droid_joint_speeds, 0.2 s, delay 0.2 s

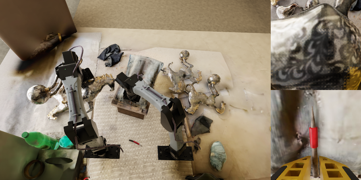R joints 45 114 102 -74 7 62, 292 50 248, 13 -3 -99, -29 -96 -1, 10. L joints 19 89 100 -74 -2 -15, 333 340 392, 41 19 -89, 55 -83 8, 86. Camera -119 41 1095, 49 -1 -87, 2 -100 2

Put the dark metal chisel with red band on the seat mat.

[0.05, 0.02, 0.28, -0.28, 0.01, 0.09, 1.00, 0.00, 0.00, 0.00, 0.00, 0.01, 0.00, 0.52]
